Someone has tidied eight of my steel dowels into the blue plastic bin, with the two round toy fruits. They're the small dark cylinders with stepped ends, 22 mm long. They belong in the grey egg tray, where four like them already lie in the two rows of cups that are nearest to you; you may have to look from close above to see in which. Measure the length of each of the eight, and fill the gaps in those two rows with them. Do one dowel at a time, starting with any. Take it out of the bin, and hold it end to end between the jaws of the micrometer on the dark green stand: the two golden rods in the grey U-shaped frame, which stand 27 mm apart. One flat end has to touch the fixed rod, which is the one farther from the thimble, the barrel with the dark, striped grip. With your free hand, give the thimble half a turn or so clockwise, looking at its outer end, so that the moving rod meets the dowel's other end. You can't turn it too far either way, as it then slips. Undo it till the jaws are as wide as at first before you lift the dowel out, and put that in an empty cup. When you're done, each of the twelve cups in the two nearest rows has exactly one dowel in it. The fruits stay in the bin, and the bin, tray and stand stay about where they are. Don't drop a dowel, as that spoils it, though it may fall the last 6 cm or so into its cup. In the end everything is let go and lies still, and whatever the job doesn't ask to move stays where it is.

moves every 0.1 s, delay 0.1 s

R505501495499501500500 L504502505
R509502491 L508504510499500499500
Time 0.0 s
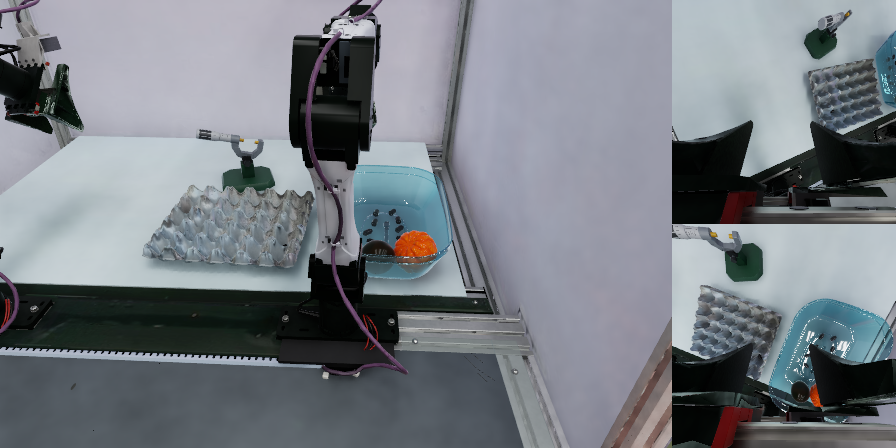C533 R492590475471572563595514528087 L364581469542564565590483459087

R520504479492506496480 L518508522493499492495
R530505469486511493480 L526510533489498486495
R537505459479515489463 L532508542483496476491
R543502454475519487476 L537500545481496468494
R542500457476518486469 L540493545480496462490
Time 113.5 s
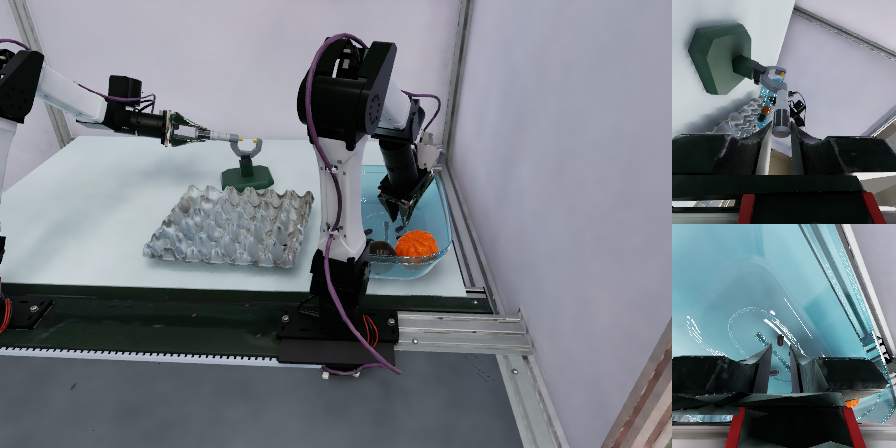C533 R531634461529590533576499435025 L418603514594524525516406530024

R501512503
R501509503
R501508503
R500507503
R500507502
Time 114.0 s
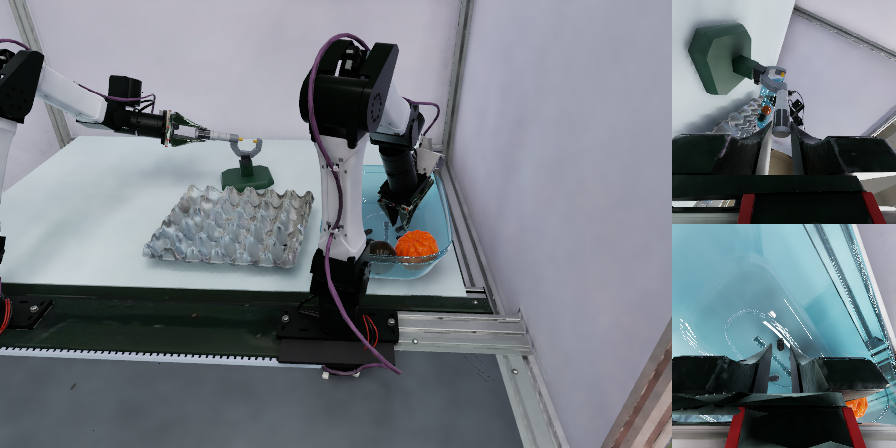C533 R531636462529590534576500435025 L418603514594524525516406530024

R500506501
R500506501
R500505500
R499505500
R499504500499500500475
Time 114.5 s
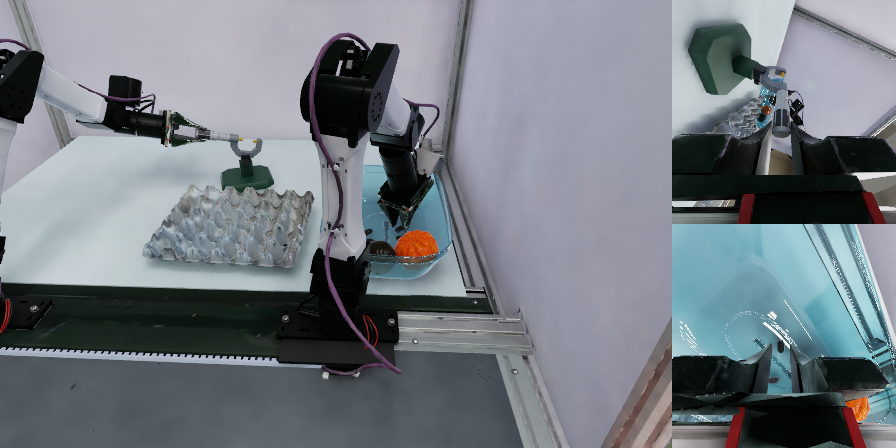C533 R531637462529590533576500435025 L418603514594524525516406530024

R500503500499500500475
R500501500500500500485
R500501500500500500489
R500501500500500500489
R500501500499500500489
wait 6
R500494500
R500487500
R496467502
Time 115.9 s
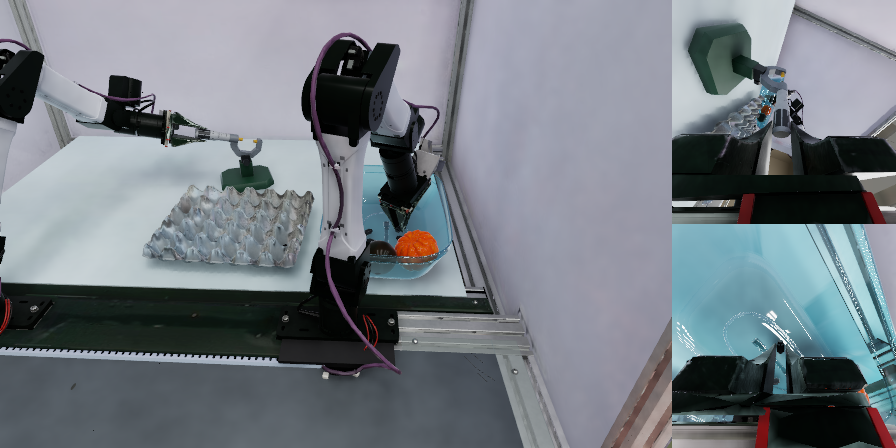C533 R531637462529590533576499435012 L418603514594524525516406530024

R494448504500501500490
R481433515504504503490
R467427521507507505490
R448436527509513510490
R436449529509517514490
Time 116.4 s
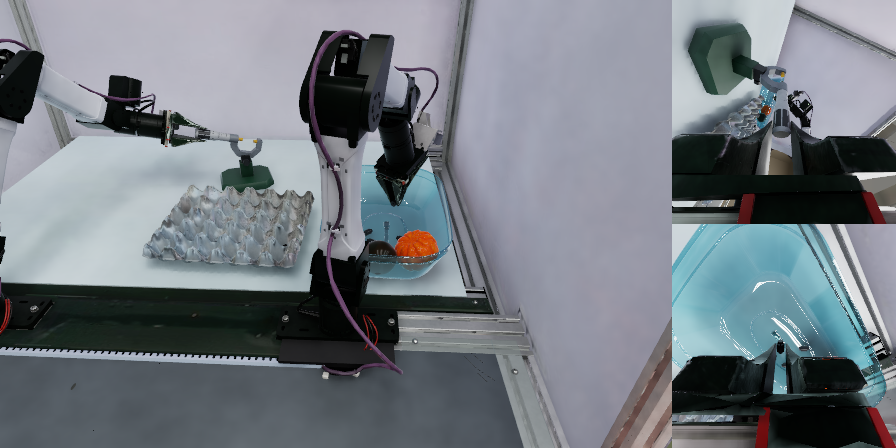C533 R524619471526590536575505434012 L418603514594524525516406530024

R431464531510522517490
R429473534510524519490
R430480538510526520490
R431481541511527520490
R431478544513527520490
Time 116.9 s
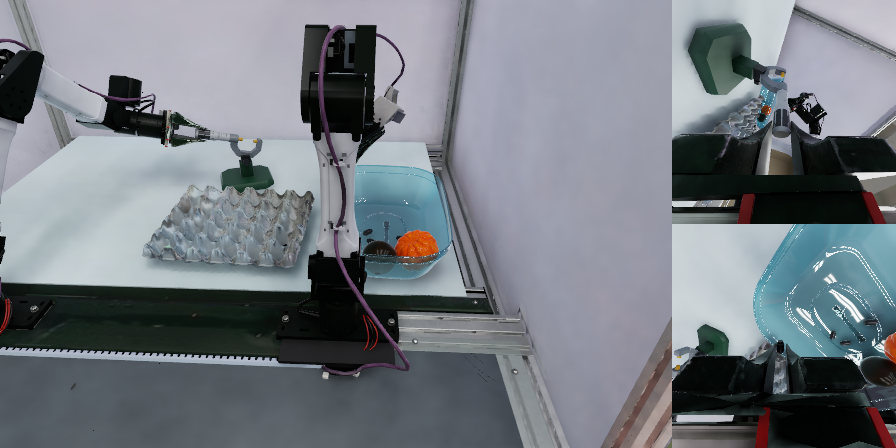C533 R497611486516590541557526422012 L418603514594524525516406530024

R432475546514527520490
R433473549515527520490
R434472552516527519490
R435474553515525517490
R435475553514523515490
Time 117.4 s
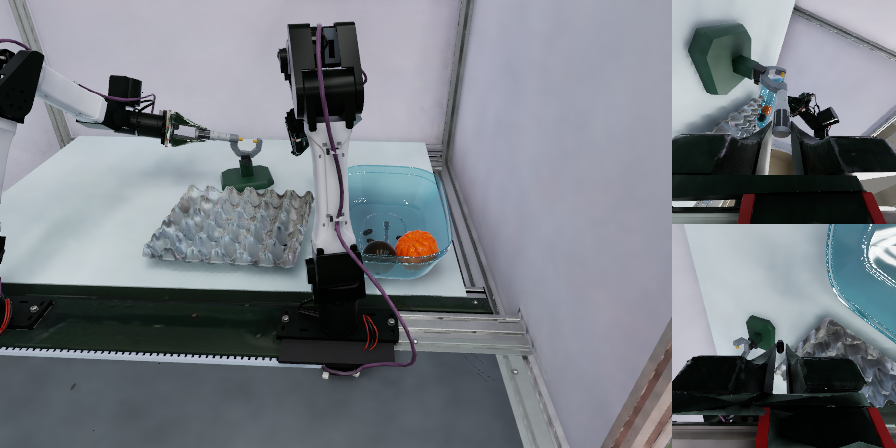C533 R469608502508587548529544415012 L418603514594524525516406530024

R441481548512519511490
R449486542509515508490
R463491531507511504490
R474494524505508502490
R485495513504506500490
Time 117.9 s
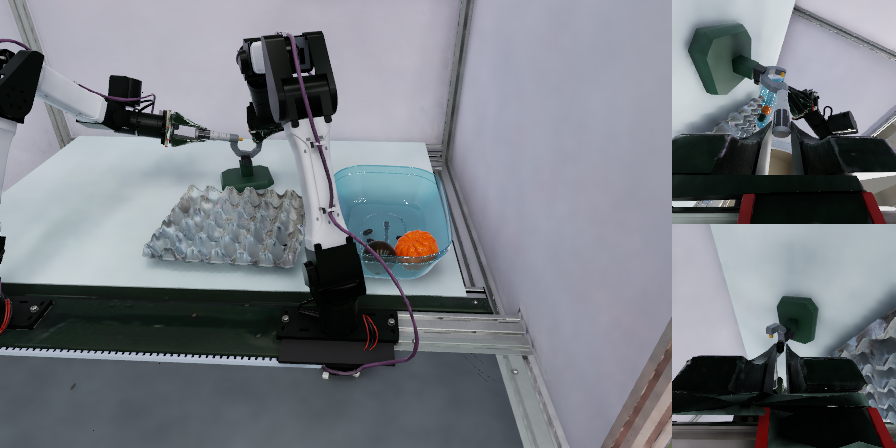C533 R448609518506584554514553416012 L418603514594524525516406530024

R490494509503505500490
R493491505503504499490
R494488505504503500490
R496487503503503499490
R497487502503502499490
